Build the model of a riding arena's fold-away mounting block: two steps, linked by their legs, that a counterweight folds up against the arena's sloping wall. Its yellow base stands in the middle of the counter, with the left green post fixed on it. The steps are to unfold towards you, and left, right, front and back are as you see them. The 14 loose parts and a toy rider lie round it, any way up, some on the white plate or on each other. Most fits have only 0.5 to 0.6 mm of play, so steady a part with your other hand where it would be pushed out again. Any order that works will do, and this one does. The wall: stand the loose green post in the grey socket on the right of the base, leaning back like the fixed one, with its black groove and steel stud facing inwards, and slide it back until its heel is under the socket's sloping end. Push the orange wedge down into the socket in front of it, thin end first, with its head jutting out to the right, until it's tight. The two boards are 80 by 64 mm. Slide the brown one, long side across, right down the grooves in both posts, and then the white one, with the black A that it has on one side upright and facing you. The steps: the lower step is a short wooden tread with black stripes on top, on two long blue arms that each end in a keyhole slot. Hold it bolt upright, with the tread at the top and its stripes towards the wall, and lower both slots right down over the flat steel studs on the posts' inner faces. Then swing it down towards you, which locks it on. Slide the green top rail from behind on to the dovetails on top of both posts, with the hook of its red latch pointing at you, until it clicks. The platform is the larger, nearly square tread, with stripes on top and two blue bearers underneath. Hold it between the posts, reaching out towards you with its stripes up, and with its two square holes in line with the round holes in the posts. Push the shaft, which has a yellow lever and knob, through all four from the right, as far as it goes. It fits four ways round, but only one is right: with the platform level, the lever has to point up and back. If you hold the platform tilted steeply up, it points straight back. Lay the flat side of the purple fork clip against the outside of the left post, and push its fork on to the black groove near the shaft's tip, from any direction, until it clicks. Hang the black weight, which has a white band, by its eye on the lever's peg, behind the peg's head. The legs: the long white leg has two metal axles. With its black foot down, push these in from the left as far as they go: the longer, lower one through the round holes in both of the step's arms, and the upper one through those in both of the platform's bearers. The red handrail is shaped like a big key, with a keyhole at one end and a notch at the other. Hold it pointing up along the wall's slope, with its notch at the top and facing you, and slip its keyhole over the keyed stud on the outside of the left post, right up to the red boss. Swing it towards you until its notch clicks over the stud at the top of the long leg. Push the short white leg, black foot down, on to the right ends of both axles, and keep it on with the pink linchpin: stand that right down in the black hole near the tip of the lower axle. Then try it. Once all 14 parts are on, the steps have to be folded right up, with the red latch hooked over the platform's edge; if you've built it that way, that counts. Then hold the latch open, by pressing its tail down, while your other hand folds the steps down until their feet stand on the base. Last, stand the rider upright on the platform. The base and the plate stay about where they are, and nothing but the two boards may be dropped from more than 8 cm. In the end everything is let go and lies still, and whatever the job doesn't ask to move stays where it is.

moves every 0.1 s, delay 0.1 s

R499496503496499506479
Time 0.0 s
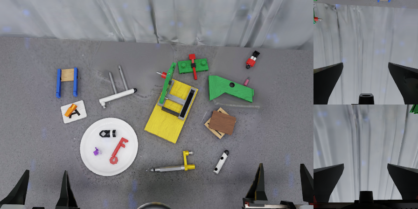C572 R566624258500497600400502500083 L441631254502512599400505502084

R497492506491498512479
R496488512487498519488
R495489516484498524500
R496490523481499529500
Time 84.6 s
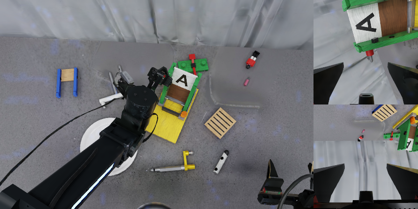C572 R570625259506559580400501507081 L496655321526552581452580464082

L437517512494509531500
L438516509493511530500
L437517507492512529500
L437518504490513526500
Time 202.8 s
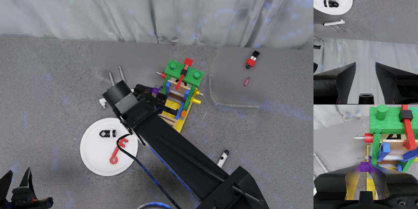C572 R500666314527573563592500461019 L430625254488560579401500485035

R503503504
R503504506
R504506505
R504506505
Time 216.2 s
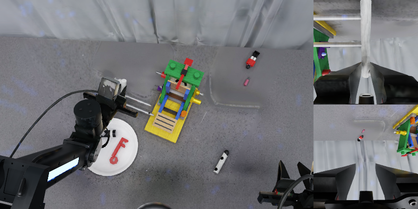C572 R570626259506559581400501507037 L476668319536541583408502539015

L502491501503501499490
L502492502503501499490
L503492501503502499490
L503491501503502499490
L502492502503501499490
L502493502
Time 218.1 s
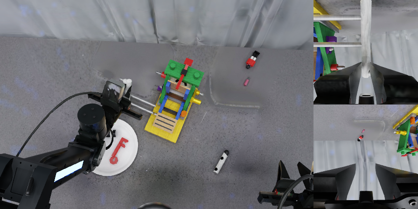C572 R570626259506559581400501507037 L479665318539535585409500542015

L502503497
L501503498
L500504499
L499504499
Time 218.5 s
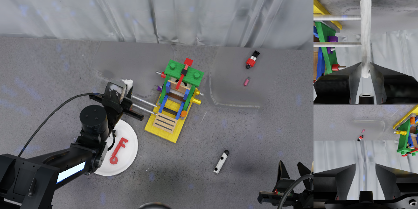C572 R570626259506559581400501507037 L480665318539535585409500541015

L499503499
L500503499
L499503499
L499503499
L500503499
L500502500
hold
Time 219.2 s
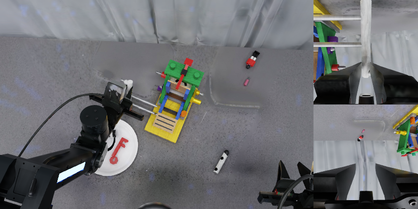C572 R570626259506559581400501507037 L479665318538536585409501541015

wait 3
L501495499
L502488499
L502482501
L503479502
L504478505
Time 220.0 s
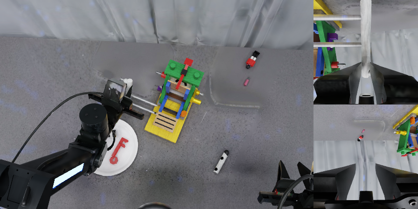C572 R570626259506559581400501507037 L480662318537537585408501540015

L505477507
L506477510
L507477512
L507477514
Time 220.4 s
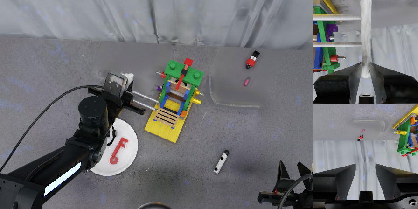C572 R570626259506559581400501507037 L481657320538539584409501541015

L507477515
L507479515
L506484513
L504488511
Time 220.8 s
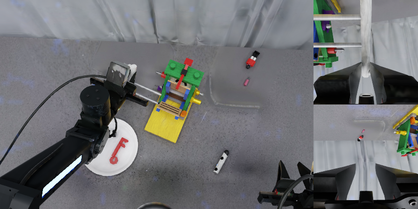C572 R570626259506559581400501507037 L484651326539537584409501542015

L503492508
L502494508
L503494508
L503495509
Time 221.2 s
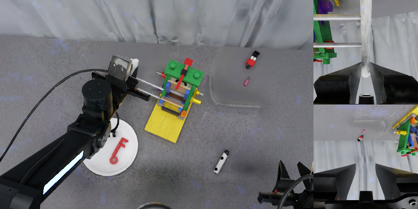C572 R570626259506559581400501507037 L485650328539537584409501542015

L502496507
L500498504
L499499502
L499498502
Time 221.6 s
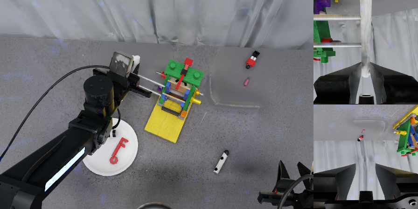C572 R570626259506559581400501507037 L486649329539536584409501542015

L499498502
L499499501
L499499501
L499498501
L499498501
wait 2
L500498500502499499490
L503499499
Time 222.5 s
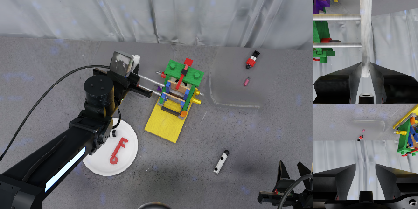C572 R570626259506559581400501507037 L485649330538536585409501541015

L506499498
L506500498
L507501496
L508501495
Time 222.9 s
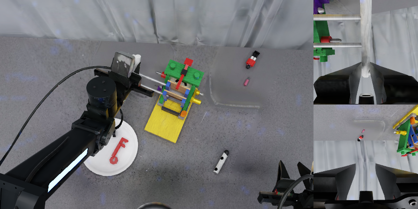C572 R570626259506559581400501507037 L486648330537534586408500539015

L507501496
L508502495
L508502495
L508502495
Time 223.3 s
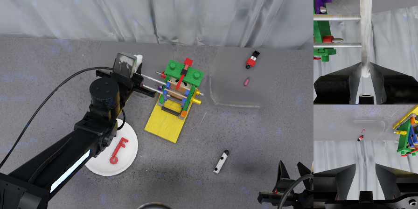C572 R570626259506559581400501507037 L488648329536534587408500538015

L509502494
L512502492499503500490
L512503492499503500490
L514503492499504499490
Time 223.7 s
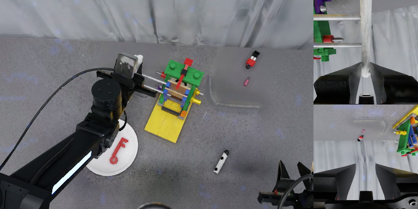C572 R570626259506559581400501507037 L488648329534533588407499536015

L517503491498505499490
L518503491498505499490
L500500500500500500490
L500500500500500500490
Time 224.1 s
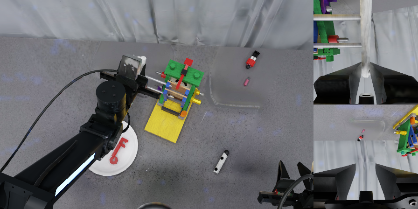C572 R570626259506559581400501507037 L492648328536534587408499538015

L498500501
hold
hold
hold
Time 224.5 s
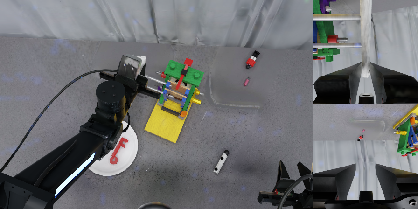C572 R570626259506559581400501507037 L490648328534533588407499537015

L503500498
L505500498
L506500497
L506500497
L506500497
L507500496
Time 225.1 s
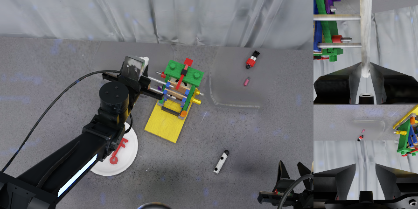C572 R570626259506559581400501507037 L492648328535533588407498537015

L507500496
L507501496
L506501496499501499490
L505500497
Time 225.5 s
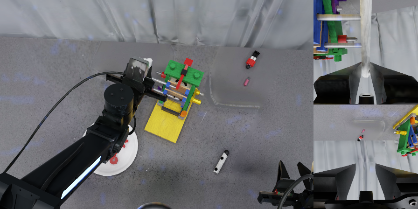C572 R570626259506559581400501507037 L495648327535533587407498538015

L506500496
L507500496
L507500496
L507500496500501499490
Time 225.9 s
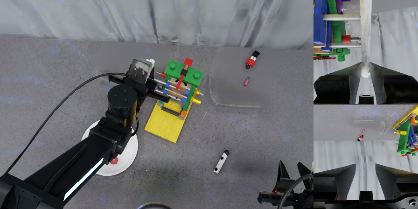C572 R570626259506559581400501507037 L497648326535534587408498538015

L507500496
L506500497
L506500497
L507500496
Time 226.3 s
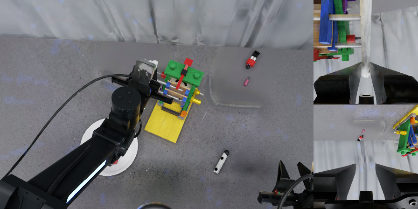C572 R570626259506559581400501507037 L498648325534533588407498537015

L509501495
L511501494
L513501493499503499490
L516501492499504498490
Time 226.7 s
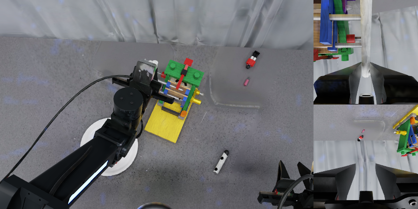C572 R570626259506559581400501507037 L498648325533533589407497535015

L517501491499504498490
L519501491499504498490
L520501490498505498490
L521501490498506498490
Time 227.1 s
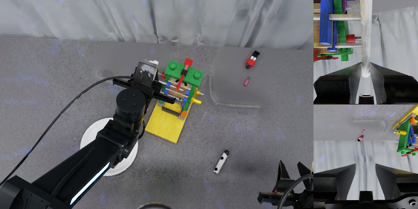C572 R570626259506559581400501507037 L498648325530533590406496533015

L523502489498507498490
L500500500500500500490
hold
L502500499
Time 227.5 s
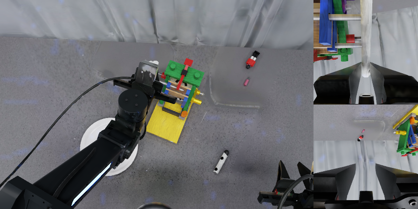C572 R570626259506559581400501507037 L498648325529533590405496532015

L502500499
L504500499
L505500498
L507500497
L509500496
L511500495
L513500494
L516500493
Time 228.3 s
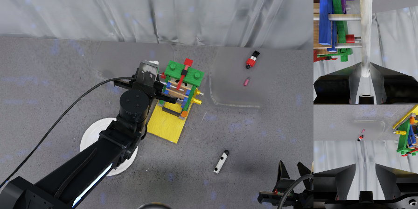C572 R570626259506559581400501507037 L498648325527533591405495530015

L518500492499503499490
L519500492499504498490
L521500491499505498490
L522500491499506498490
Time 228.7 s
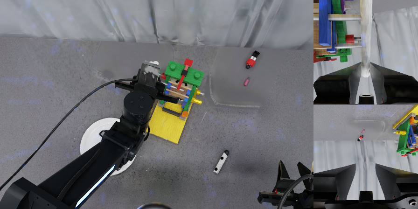C572 R570626259506559581400501507037 L499648324523533591404494526015

L524500490499507498490
L526500490499508497490
L527500490499508497490
L528500489499509497490
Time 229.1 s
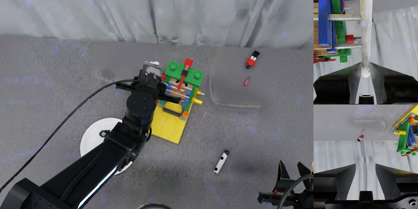C572 R570626259506559581400501507037 L499648324521533592403493524015

L500500500500500500490
L500500500
L502500499
L502500499
L500500500
L497500501
L497500501
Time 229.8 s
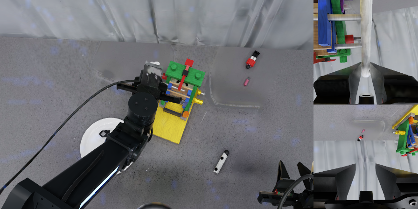C572 R570626259506559581400501507037 L499648324520533592403493524015

L496499502500500500490
L494499503
L494499502
L495499502
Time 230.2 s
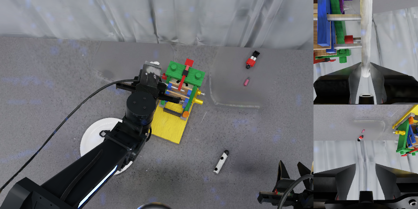C572 R570626259506559581400501507037 L499648324522534592403494525015

L495499502
L495499501
L496499501
L496499501
L496499501
L496499501
L497499501
hold
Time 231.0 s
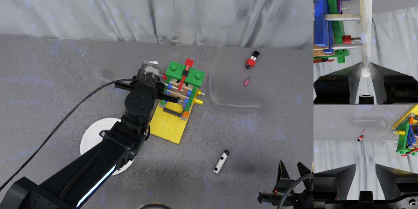C572 R570626259506559581400501507037 L498648325521533592403493525015

hold
hold
L501500499501502498490
L502500498501505496490
L505499497502508495490
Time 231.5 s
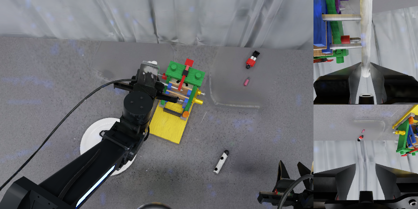C572 R570626259506559581400501507037 L497648325523532592404494526015

L507499496502509494490
L509499495501509494490
L510499495501510493490
L512500495501508495490
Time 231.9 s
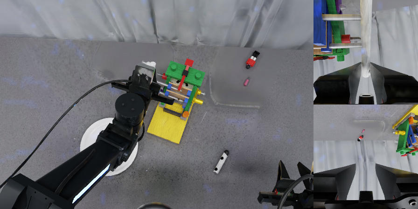C572 R570626259506559581400501507037 L497648324530529591405498532015

L515500494500506496490
L515500494500504497490
L517500494500504498490
L518500493500504498490
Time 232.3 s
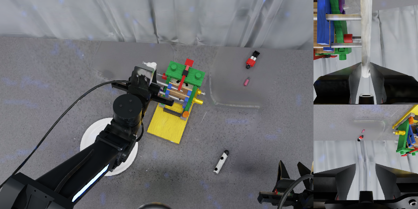C572 R570626259506559581400501507037 L498648323532528591406499533015

L518500493500504498490
L518500493499505497490
L519501493499506497490
L521501492499506497490
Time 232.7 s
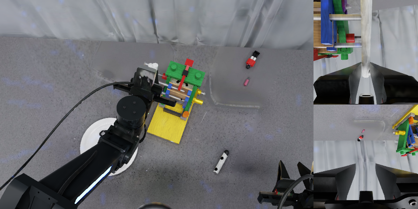C572 R570626259506559581400501507037 L499648323530528591405499531015

L523501492499506497490
L524501491499507497490
L526501491499508497490
L527501490499508497490
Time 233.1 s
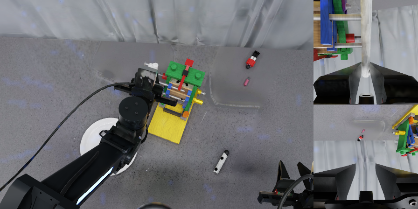C572 R570626259506559581400501507037 L499648323527528592404498529015

L529501489499509497490
L526500490499508497490
L519500493499506497490
L520501492499506497490
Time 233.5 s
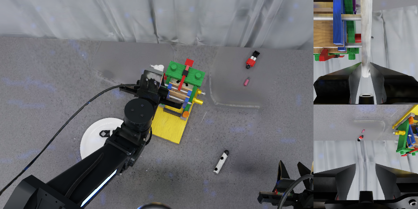C572 R570626259506559581400501507037 L504648321531528591405499532015

L519501493499505497490
L518500493500505498490
L519500493500505498490
L519500493500505498490
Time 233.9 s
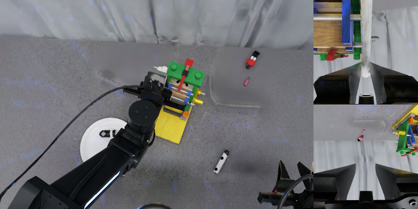C572 R570626259506559581400501507037 L505648321531528591405499532015

L518500493499505498490
L518500493499506497490
L518501493499507497490
L517500494500507497490
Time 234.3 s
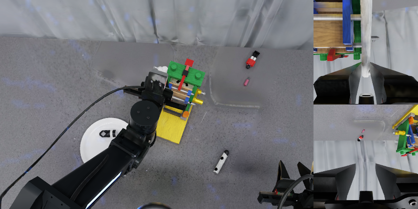C572 R570626259506559581400501507037 L506648320530528591405499532015

L515500495500506498490
L514500495500505498490
L510500496500504498490
L506500498499503499490
